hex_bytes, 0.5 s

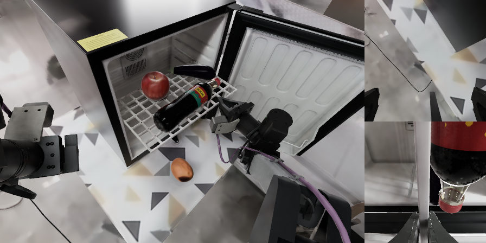R 159 427 409, -59 0 81, 0 -100 0, 7. L -241 378 178, -12 87 47, 98 2 20, 90. Camera 697, 7 80 60, 100 -8 0

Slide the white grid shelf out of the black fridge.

7A17DB7898197BB836F86800800800800800800000
